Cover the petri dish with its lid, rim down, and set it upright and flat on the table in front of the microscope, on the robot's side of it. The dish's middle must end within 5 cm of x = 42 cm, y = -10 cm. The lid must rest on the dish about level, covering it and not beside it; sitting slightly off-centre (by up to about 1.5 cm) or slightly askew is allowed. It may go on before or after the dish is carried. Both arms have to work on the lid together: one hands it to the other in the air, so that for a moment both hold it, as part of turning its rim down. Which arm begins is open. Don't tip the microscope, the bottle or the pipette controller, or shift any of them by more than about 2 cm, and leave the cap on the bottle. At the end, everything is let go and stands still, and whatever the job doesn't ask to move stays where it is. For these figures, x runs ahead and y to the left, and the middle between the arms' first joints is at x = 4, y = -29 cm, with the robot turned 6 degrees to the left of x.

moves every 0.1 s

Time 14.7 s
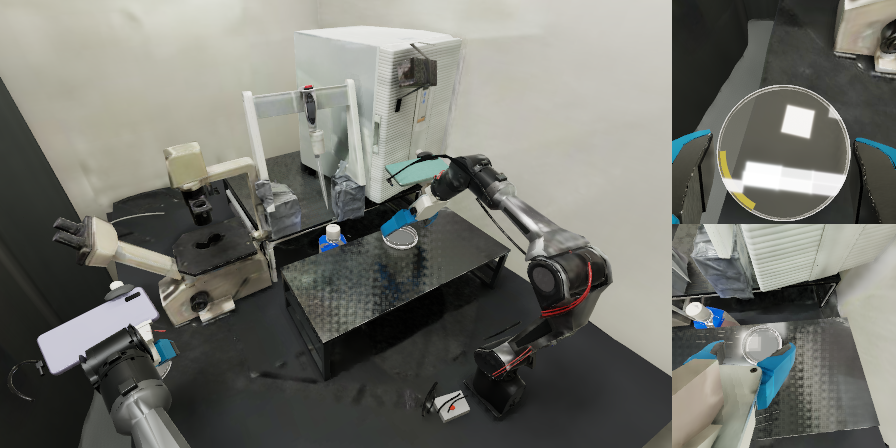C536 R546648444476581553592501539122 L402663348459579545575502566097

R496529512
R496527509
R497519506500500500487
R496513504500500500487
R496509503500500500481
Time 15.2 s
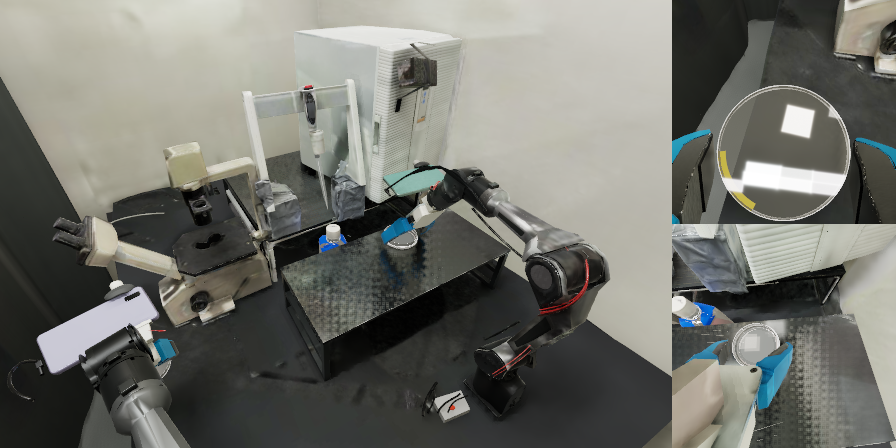C536 R546656446477581554592501538106 L402663348458579545575502566097

R496507502500499500487
R496506502499499501485
R496505501499499501491
R495501501499500501493
R496496501499500501493
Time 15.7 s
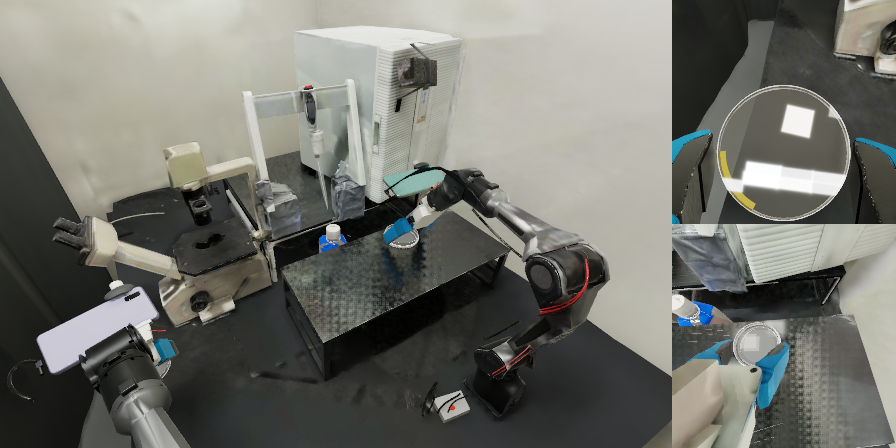C536 R546656446477581554592500539094 L402663348458579545575502566097

R496485501499500501493
R496476500
R497477500
R498482500499500500504
R499493499
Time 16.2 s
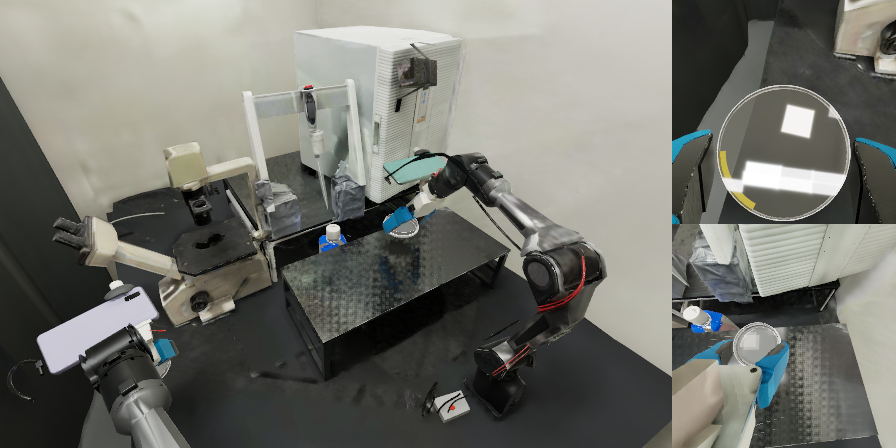C536 R545647446476581554592500540094 L402663348458579545575502566097

R499500499498501500490
R499503499
R499504500498501500504
R499503500
R498502500
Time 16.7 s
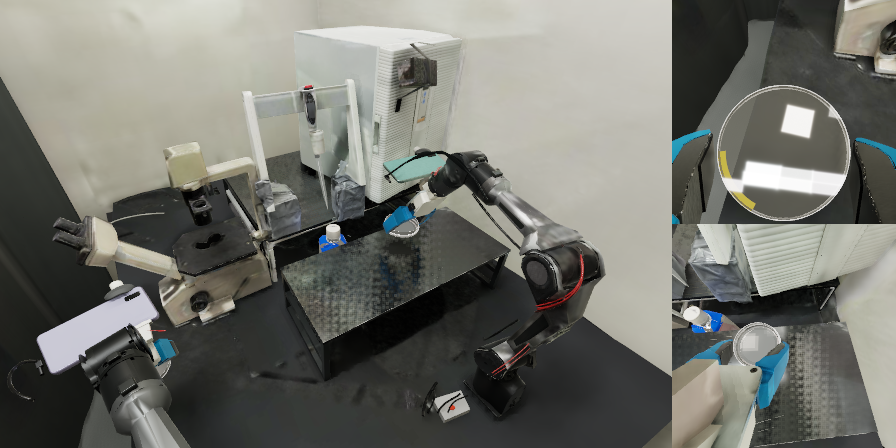C536 R545647446477581553592501539094 L402663348458579545575502566097

R498502500
hold
hold
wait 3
R492500495500497500500
R485500489500495500500
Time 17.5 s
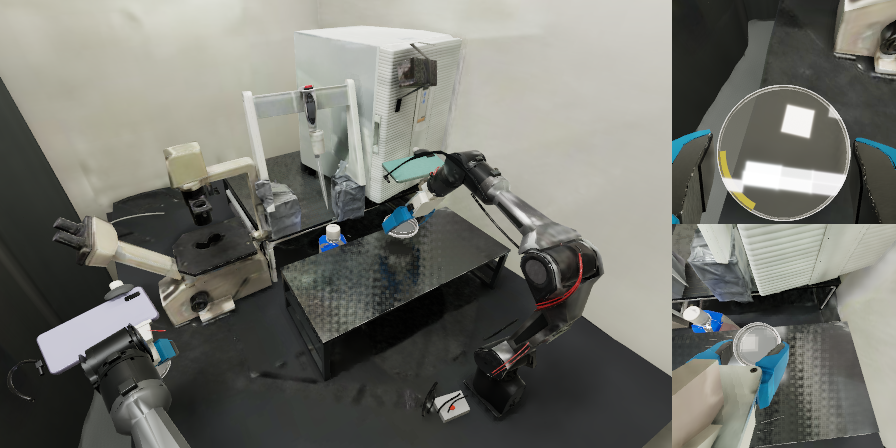C536 R544647446476582553592501539094 L402663348458579545575502566096

R466500476500488500500
R452500465500483500500
R441499456500480501500
R437499452501478501500
R436499451501478501500
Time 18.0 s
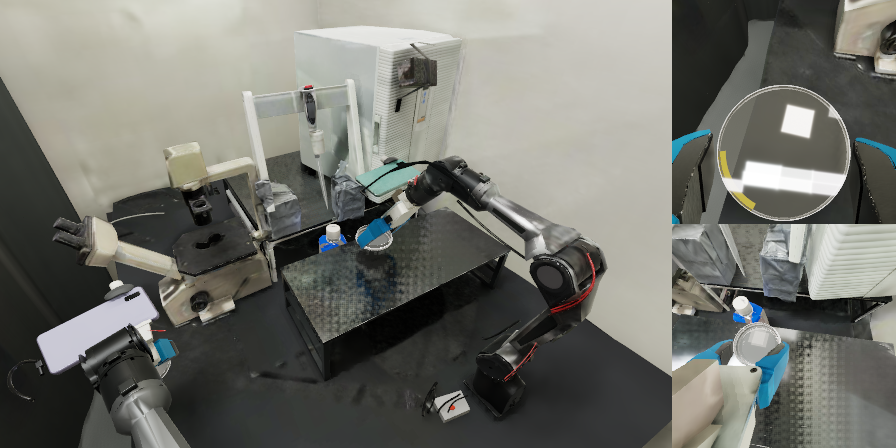C536 R522648431464582544579502562094 L402663348458579545575502566096

R436498452501478500500
R435497453501479501500
R434496455501479501500
R434497454501481501500
R433497454501483501500
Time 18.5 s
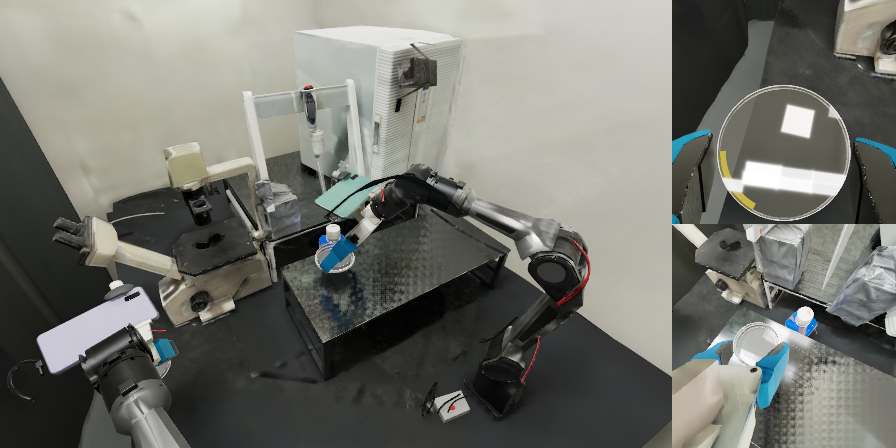C536 R495648410452582531556501583094 L402663348458579545575502566096

R433497454501485501500
R434497454501485502500
R435497454500485501500
R435497453500485501500
R437503456500487501500
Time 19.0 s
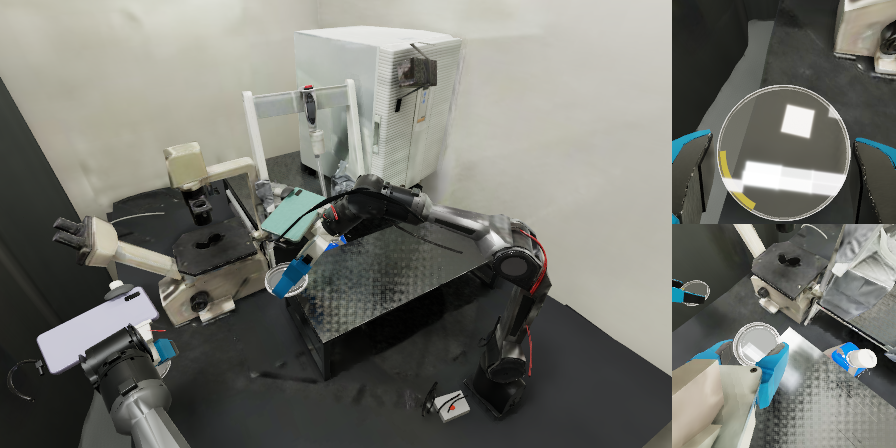C536 R467647390445581520536501593094 L402663348458579545575502566096

R441510459500489501500
R447526468500493500500
R449537475500496500500
R456546483
R462549488
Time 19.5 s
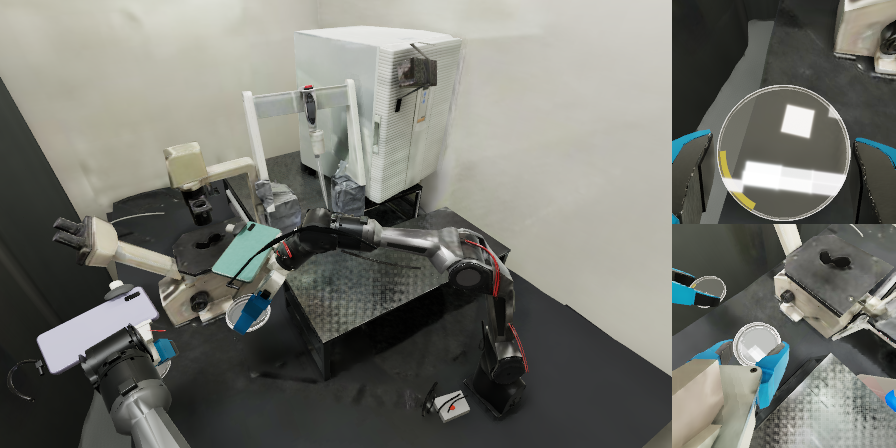C536 R447662377446583514527501596094 L402663348458579545575502566096

R474553494
R484557497
R490558499
R492556500
R493545500
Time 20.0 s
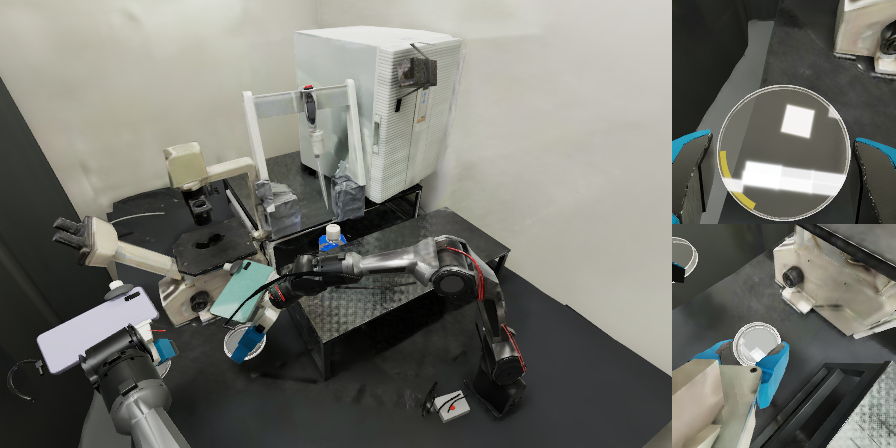C536 R443687376446583515528501596094 L402663348458579545575502566096

R493536499
R494523499
R495515499
R496507499500499502514
R498503500
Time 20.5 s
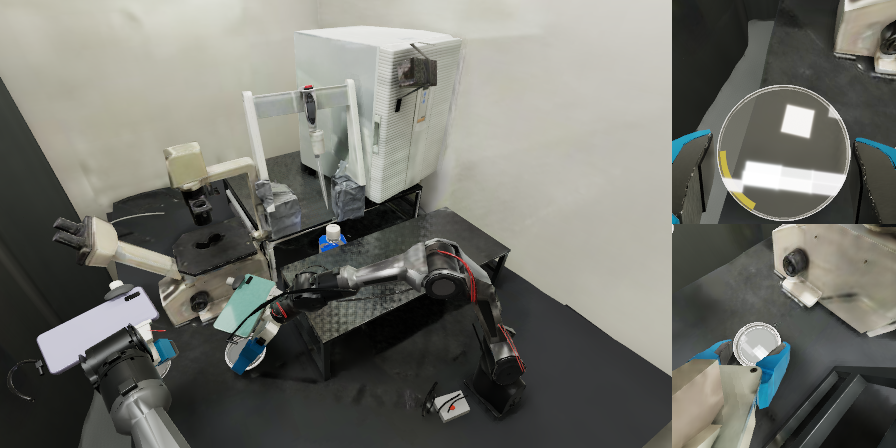C536 R441695376445582515528501596103 L402663348458579545575502566096

R500502500500500501515
R500501499500500501507
R500496499500500501512
R500492500500500501509
R500479500
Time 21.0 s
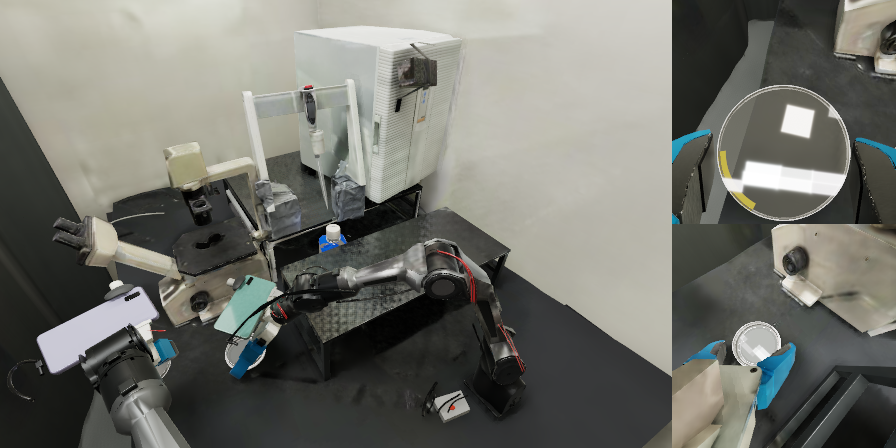C536 R442696376445582516528501596122 L402663348458579545575502566096

R501467500
R505447500500499502500
R508432501500499504500
R515422503501499505500 L503500501
R520417505501499506500 L505500503500501500490
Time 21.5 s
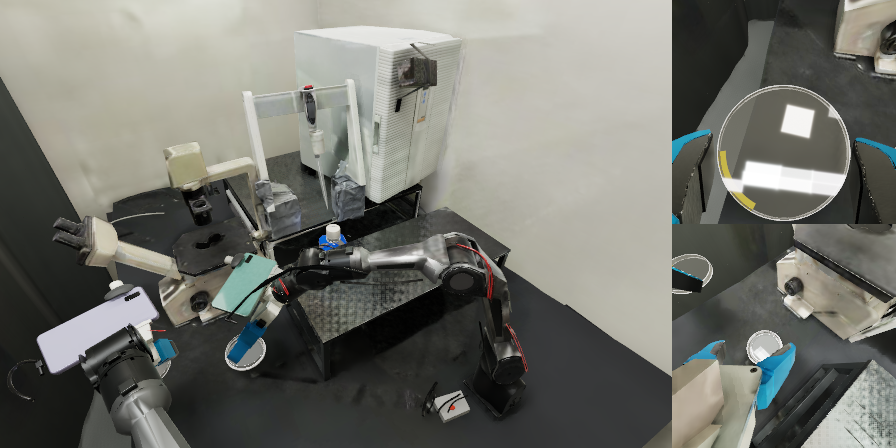C536 R444675375442580515527501596122 L402663348458579545575502566096

R527420509502499506500 L518501513500506500490
R531424511502498506500 L532502524500510500490
R543442516502495508500 L548507536500515500490
R553458520502492508500 L558512542500517500490
R560475523502489509500 L562518543500518500490
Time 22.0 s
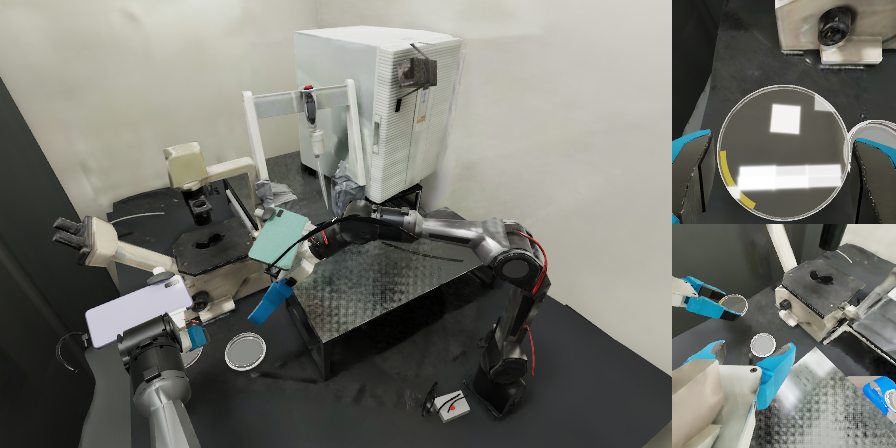C536 R460651381434574513520501598122 L418665360467579552586502551096

R561485524503488510500 L562522544500519500490
R547489518503490509500 L558527542500518500490
R532489512502492508500 L555529540500517500490
R515489506501496506500 L542525531500513500490
R508493501500498504500 L531519523500509500490
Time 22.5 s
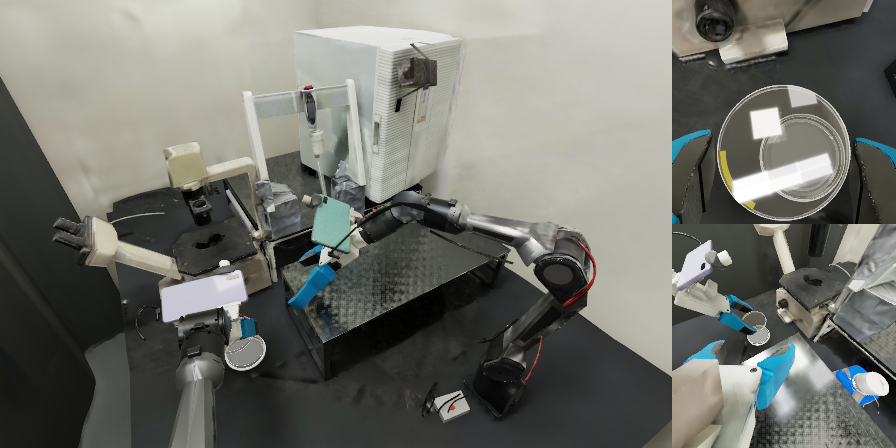C536 R475648388427568506509500600122 L438674375480579558595502530096

R503495498 L516511512500505500504
R503497498 L508505505500502500490
R502496499 L503503501500501500493
R502496499 L503503500500501500493
R501496500 L503503500500501500493
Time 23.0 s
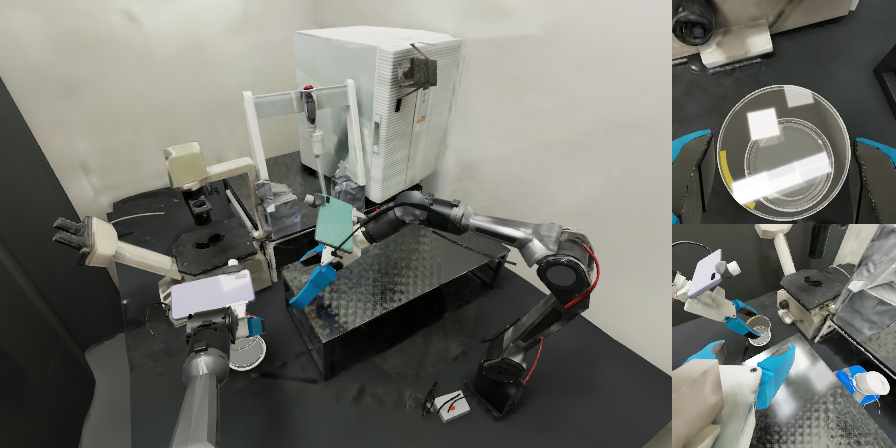C536 R475647388425566506509501600122 L441676378482579559596502527096

R501498500 L503503499
L502503499
L502502499
hold
hold
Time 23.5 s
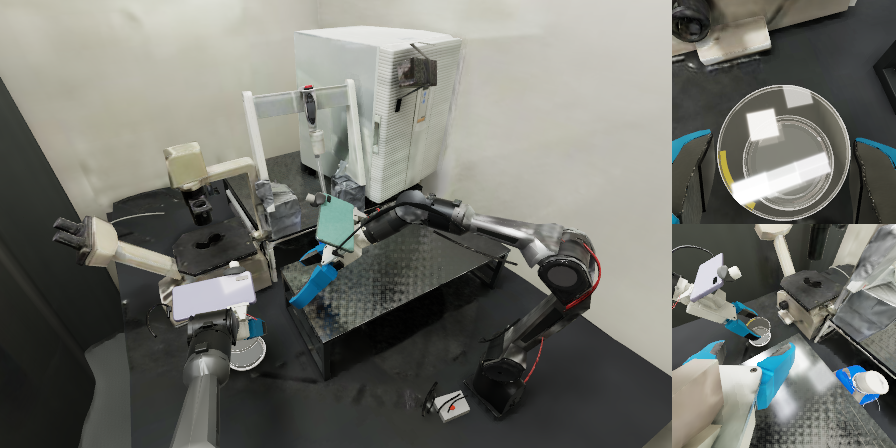C536 R476646388425566506509501600122 L442677378482579558596503526096

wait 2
L501504500
L502509499
L503519497500499499490
L504527496
L503525497
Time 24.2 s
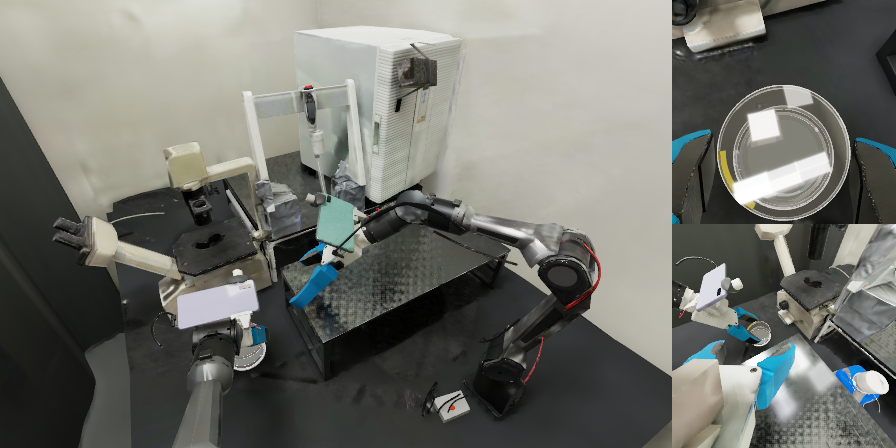C536 R476646388425566506509501600122 L443683377483579558596502526096

L502520498500499499504
L500511500500499499490
L499505501500500499493
L498502500500500500493
L498501500500499500493
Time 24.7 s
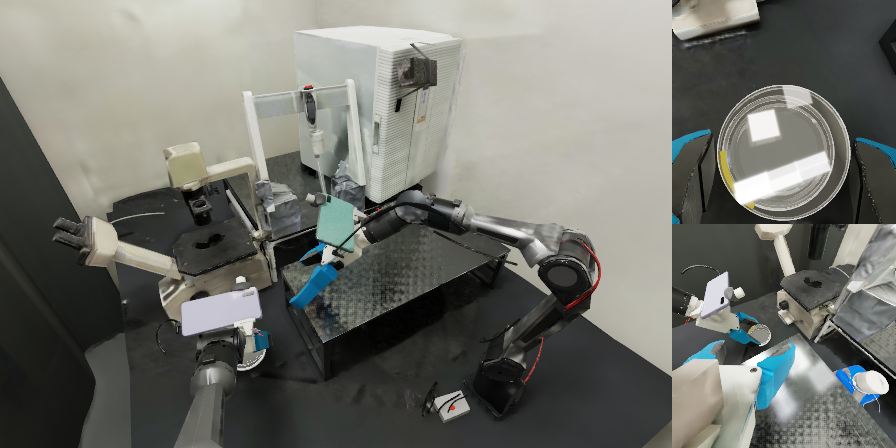C536 R476646388425566506509501600122 L444687377483579559597502525096

L498502500
L498502499
L498502499
L498502499
hold
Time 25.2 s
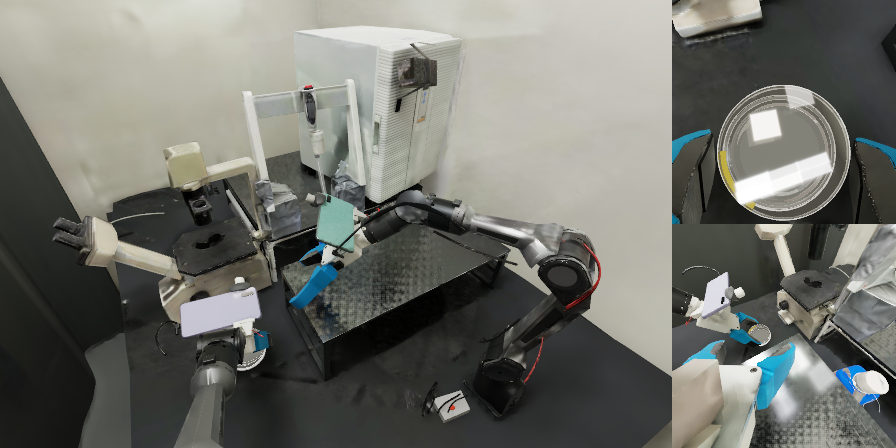C536 R476646388425566506509501600122 L444687377483579559596501527096

hold
hold
hold
L500501500
L500502500
L500505500
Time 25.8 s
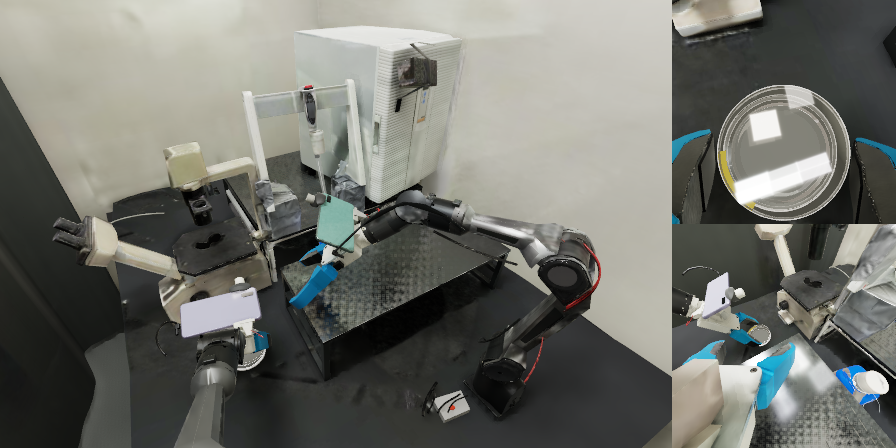C536 R476646388425566506509501600122 L444687377483579558596501527096

L500508500
L500509500
L500508500
L500505500500500500504
L500505499
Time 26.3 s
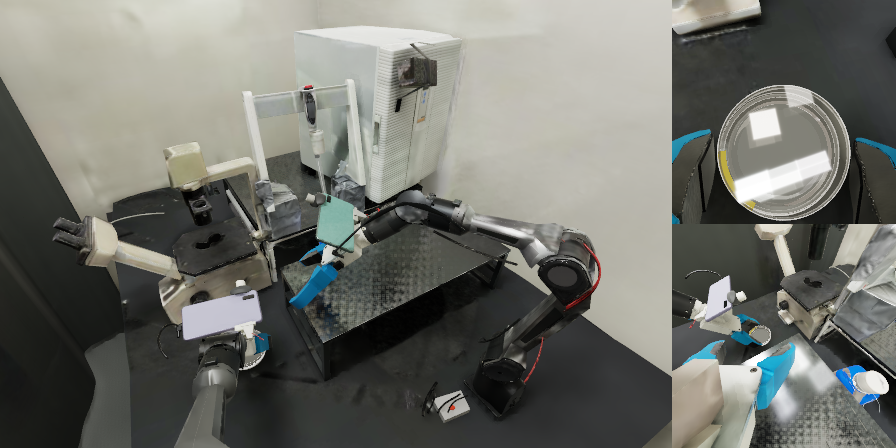C536 R476646388425566506509501600122 L444689377483579559596501527096

L501505498499500499514
L501505497499500499508
L501502497499500499518
L501498499499500500513
L501486499500500500511
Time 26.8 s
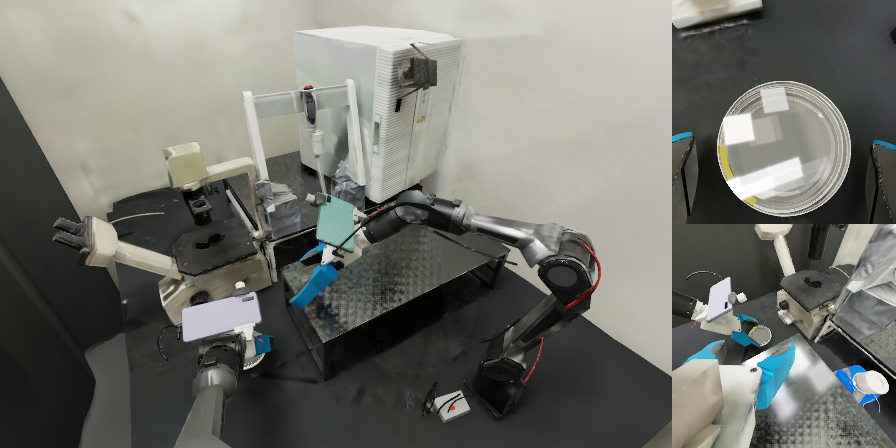C536 R476646388425566506509501600122 L444690376483579558596501527119

L501476498
L504463488
L507452479
L508454477
L508462478
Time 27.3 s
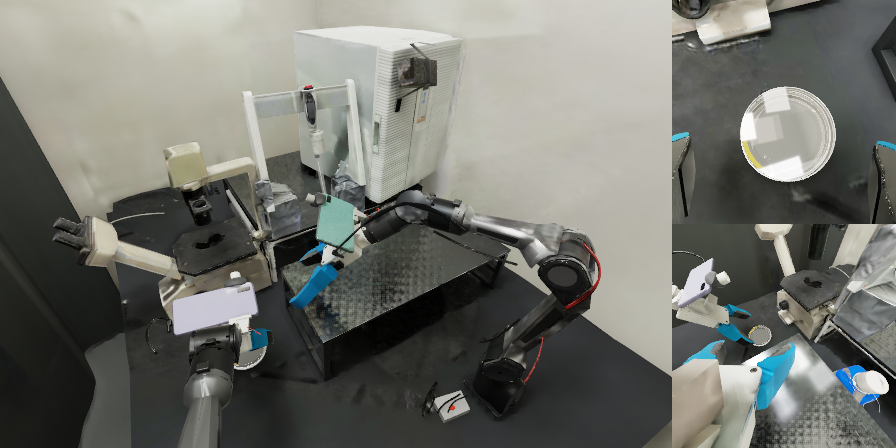C536 R476646388425566506509501600122 L444677371482579558596502528122

L507477485
L506488491
L504493496
L503494498
L503493499
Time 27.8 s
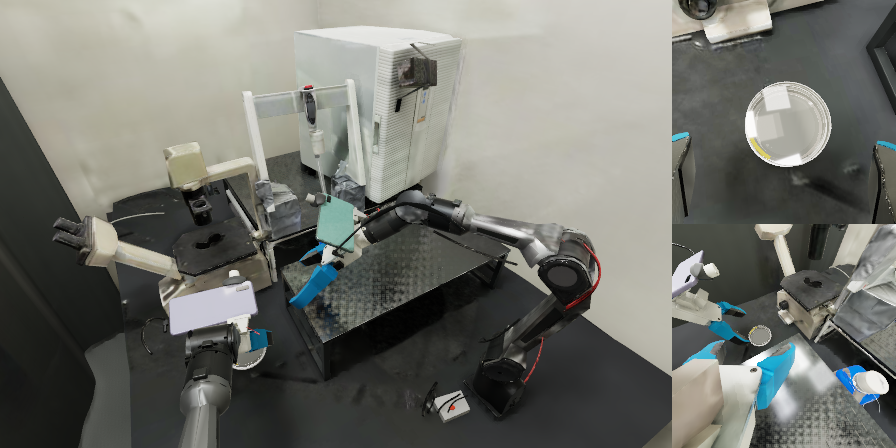C536 R476646388425566506509501600122 L445674368482580558596502528122

L503493499
L503494500
L503495500
L502498500
hold
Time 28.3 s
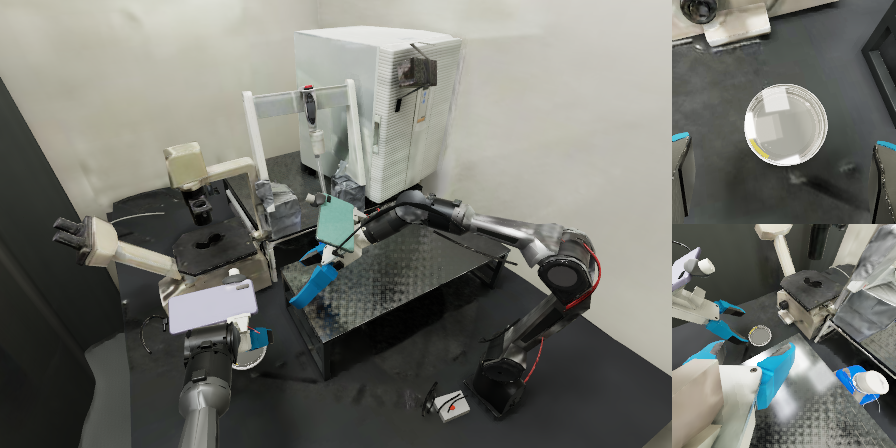C536 R476646388425566506509501600122 L445673368482579558596501527122

hold
hold
hold
hold
hold
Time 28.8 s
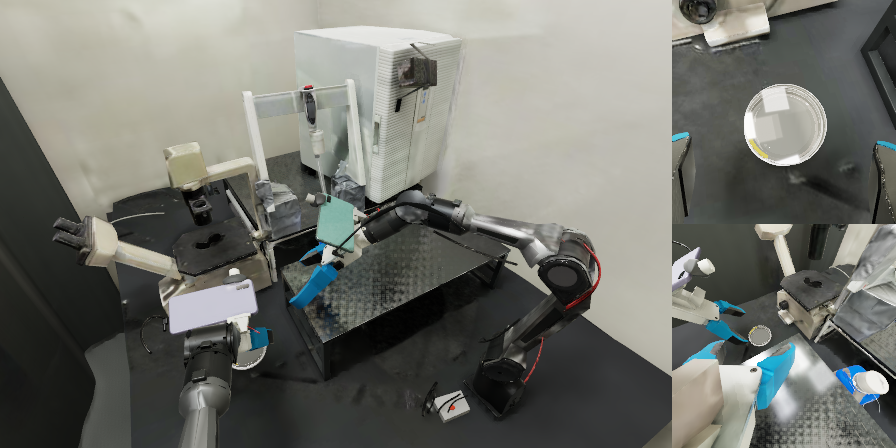C536 R476646388425566506509501600122 L446673368482579559596501527122

hold
hold
hold
hold
hold
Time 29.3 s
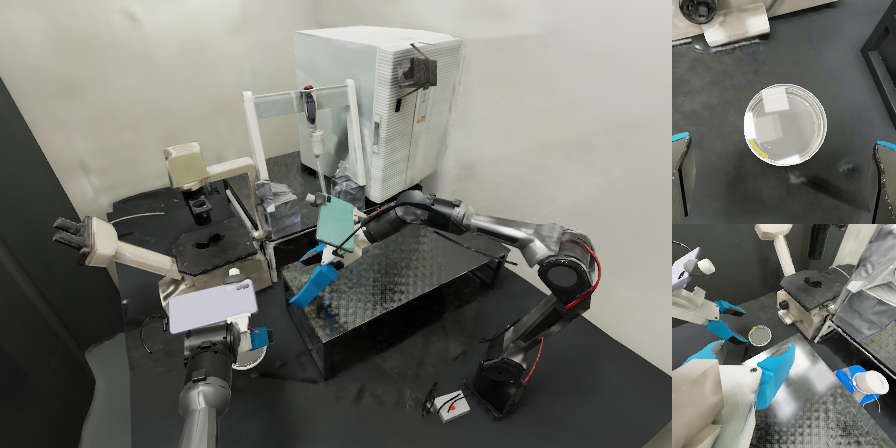C536 R476646388425566506509501600122 L446673368482579559596501527122

hold
hold
hold
hold
hold
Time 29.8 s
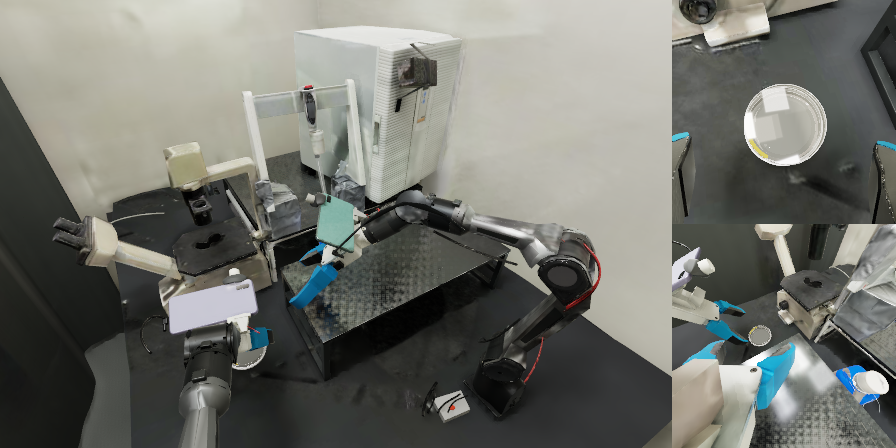C536 R476646388425566506509501600122 L446673368482579559596501527122

done
